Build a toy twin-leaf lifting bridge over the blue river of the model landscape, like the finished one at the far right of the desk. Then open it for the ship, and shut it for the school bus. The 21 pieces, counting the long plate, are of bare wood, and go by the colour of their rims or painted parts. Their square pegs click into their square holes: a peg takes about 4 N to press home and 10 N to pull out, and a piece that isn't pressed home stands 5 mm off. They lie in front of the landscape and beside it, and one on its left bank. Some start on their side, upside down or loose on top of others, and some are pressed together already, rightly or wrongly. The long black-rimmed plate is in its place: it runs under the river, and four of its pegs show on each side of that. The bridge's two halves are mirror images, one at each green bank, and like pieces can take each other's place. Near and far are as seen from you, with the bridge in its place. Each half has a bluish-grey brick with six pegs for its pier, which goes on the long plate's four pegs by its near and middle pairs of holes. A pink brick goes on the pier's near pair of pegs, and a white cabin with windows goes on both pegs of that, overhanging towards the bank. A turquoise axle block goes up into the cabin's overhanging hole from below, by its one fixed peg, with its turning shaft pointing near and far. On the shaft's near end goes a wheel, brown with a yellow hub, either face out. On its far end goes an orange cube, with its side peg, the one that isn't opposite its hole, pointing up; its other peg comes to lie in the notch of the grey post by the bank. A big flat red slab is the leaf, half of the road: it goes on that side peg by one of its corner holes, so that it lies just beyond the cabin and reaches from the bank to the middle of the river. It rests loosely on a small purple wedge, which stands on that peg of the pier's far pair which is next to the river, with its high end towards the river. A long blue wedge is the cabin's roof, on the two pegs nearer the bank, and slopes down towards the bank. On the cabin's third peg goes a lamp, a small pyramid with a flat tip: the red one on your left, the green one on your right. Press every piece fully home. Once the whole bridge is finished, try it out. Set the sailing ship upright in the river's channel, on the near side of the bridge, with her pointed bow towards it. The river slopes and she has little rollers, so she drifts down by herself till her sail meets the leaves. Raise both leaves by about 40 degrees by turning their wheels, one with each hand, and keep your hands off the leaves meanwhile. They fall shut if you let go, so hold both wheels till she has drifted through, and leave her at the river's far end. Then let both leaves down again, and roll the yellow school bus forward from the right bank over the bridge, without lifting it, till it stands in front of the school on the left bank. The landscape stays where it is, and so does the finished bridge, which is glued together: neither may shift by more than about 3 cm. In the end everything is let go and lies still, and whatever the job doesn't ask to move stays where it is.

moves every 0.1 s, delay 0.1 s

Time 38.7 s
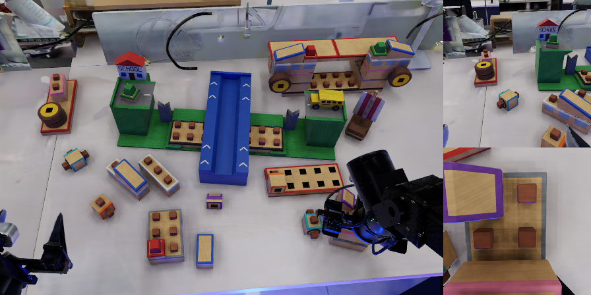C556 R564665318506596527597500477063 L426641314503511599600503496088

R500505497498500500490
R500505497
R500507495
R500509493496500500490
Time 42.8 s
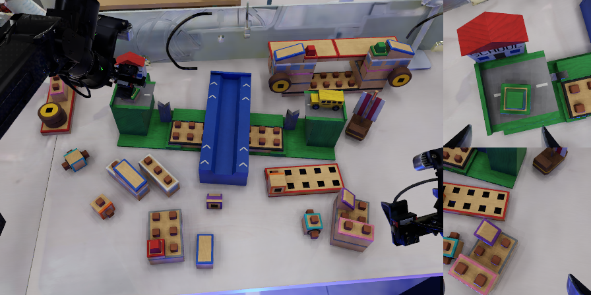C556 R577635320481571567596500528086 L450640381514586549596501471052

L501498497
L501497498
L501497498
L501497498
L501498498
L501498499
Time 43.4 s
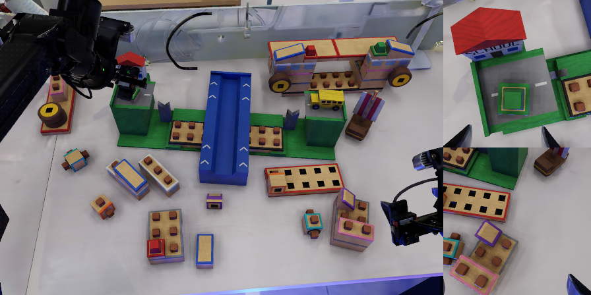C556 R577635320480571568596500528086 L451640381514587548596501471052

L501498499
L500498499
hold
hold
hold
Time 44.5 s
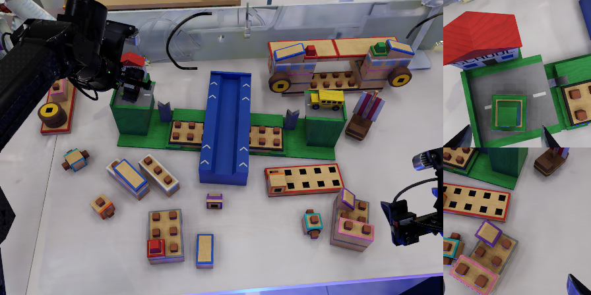C556 R577635320480571568596500528086 L452645384515586548595500470052

L504517510
L503510506
L502506503
L501503502
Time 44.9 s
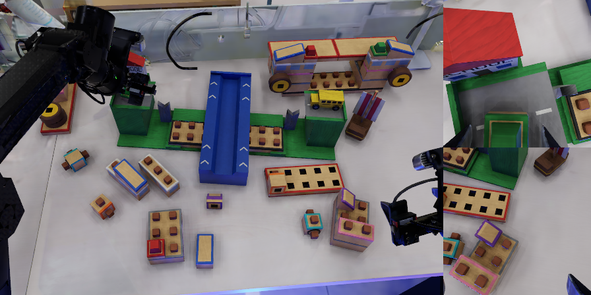C556 R577635320480571568596500528086 L453649386516586548595500469052

L500503502
L500503502
L500502501
hold
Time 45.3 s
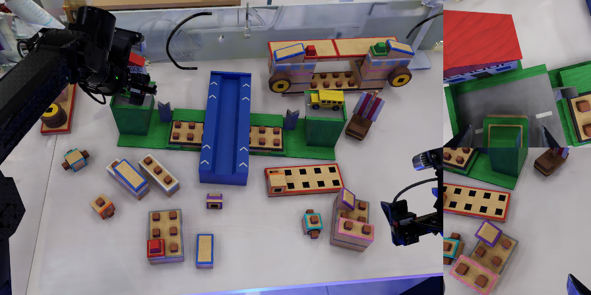C556 R577635320480571568596500528086 L453650387516586548595500469052

hold
hold
hold
L500500500500500500460
L500501500500500500460
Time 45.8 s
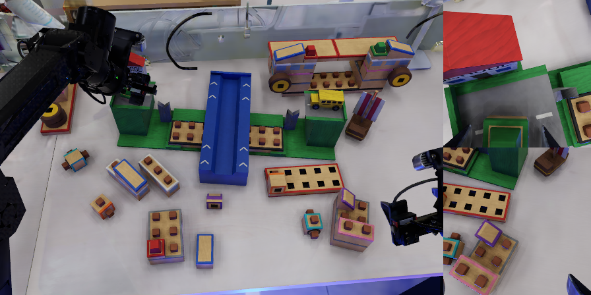C556 R577635320480571568596500528086 L453650387516586548595500469045

L500501500500500500462
L500500500500500500470
L500501500500500500470
L500501500500500500470
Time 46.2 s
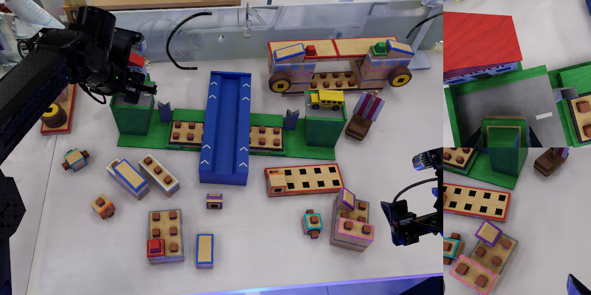C556 R577635320480571568596500528086 L453650387516586548595500469031

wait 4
L500491499
L500482498
L502478490499491500490
L504481481499482500490
L506489471499471500490
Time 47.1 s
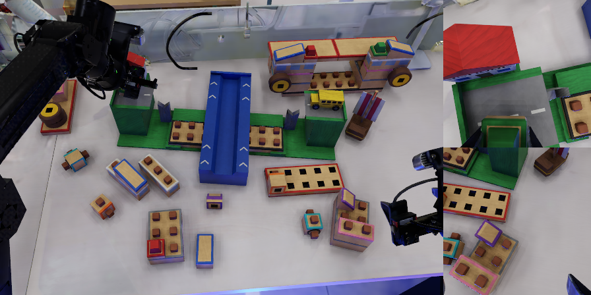C556 R577635320480571568596500528086 L455645384512587548597500478031

L506495467500464499490
L505504467501460499490
L504509467502459499490
L503513468502459500490
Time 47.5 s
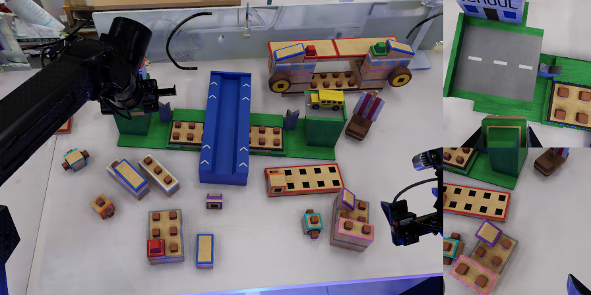C556 R577635320480571568596500528086 L459646372492587548599500516031

L502516467501459500490
L501521469501463500490
L500528471500467501490
L497527481501477502490
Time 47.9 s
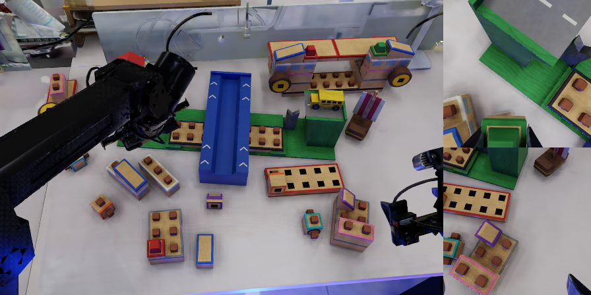C556 R577635320480571568596500528086 L463653361472587540581499558031

L495525490501486502490
L495513497501494502490
L496503500501497502490
L495498501501498502490
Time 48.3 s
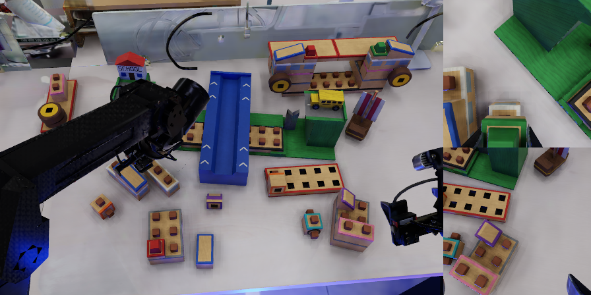C556 R577635320480571568596500528086 L464661356467587535571499570031

L495498501
L495498501
L495498500
L496498500
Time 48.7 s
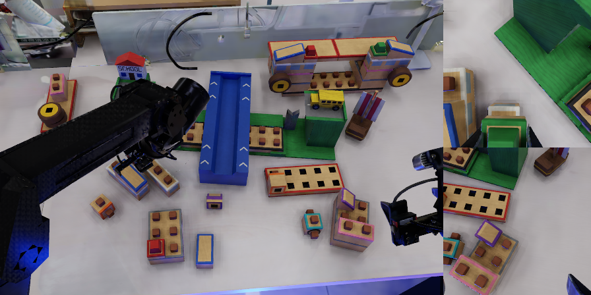C556 R577635320480571568596500528086 L463661357466587535571499571031

L497499500
hold
hold
hold
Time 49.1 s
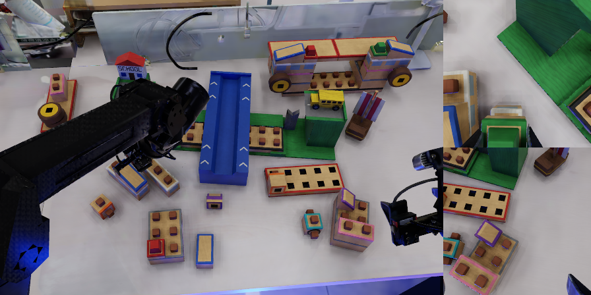C556 R577635320480571568596500528086 L463661357465587535570500571031

L499504499
L499508499501500501490
L499507500
L500503502
L501501502
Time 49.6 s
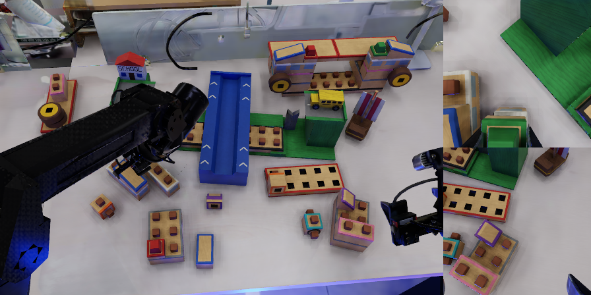C556 R577635320480571568596500528086 L462663356463586536570500571031

hold
hold
hold
hold
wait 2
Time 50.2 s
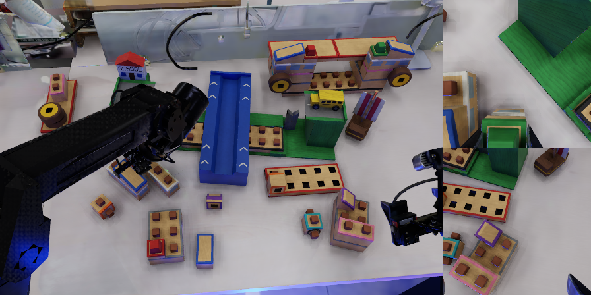C556 R577635320480571568596500528086 L462663357464586536570500571031

L500502500
L501502499
L501502499
L500502500
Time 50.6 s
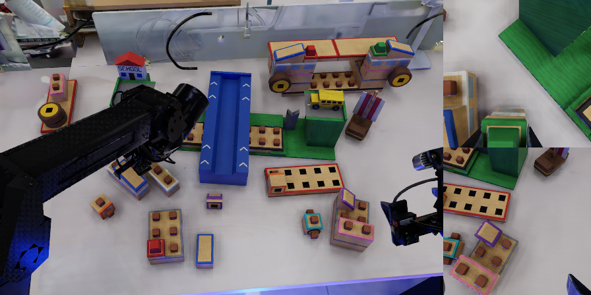C556 R577635320480571568596500528086 L462664357463586536570500571031

L500502500
L501502500
L500502500
L500502500
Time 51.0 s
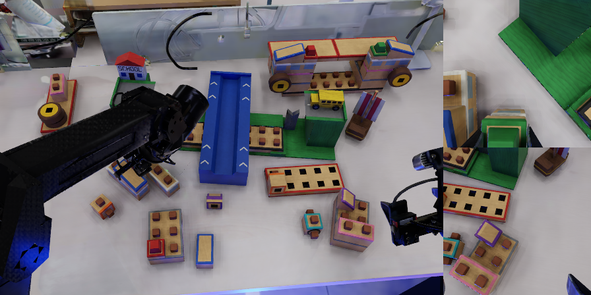C556 R577635320480571568596500528086 L462665357464586536570500571031

L499502501
L499503501
L499504500
L500504500
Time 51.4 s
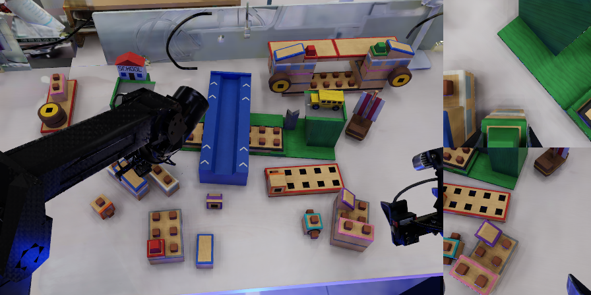C556 R577635320480571568596500528086 L462666357464586536570500571031

L500505499499500499490
L501506498
L501509497497500499490
L501510496496500499490
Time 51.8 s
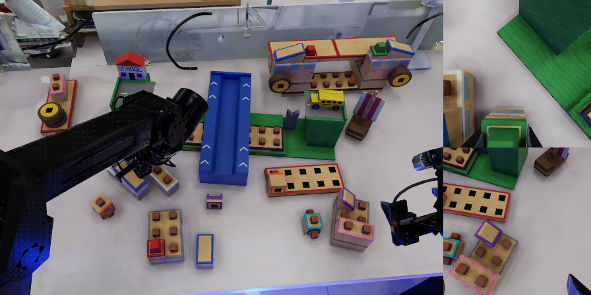C556 R577635320480571568596500528086 L462666357463586536570500571031

L502512495496501499490
L502513494495501498490
L502513493495501498490
L500500500500500500490
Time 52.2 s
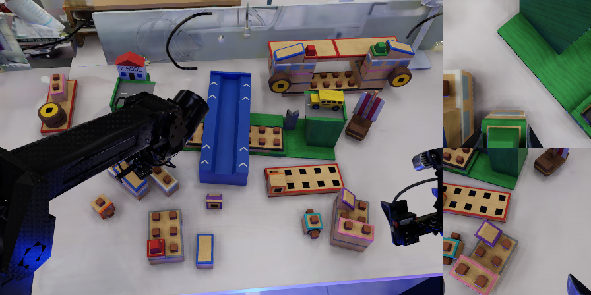C556 R577635320480571568596500528086 L462667357463586536570500571031

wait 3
L500500499499500500514
L500499499499500500513
L500499499499500500510
L501498500
L501497500
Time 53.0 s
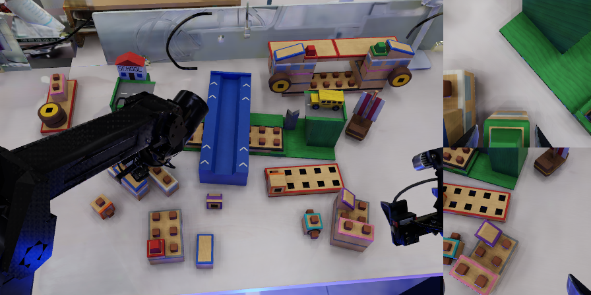C556 R577635320480571568596500528086 L462668356462586535570501572042

L501498500
L501498500
L501498500
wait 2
L507486494
L513472487
L511478489
L504491494
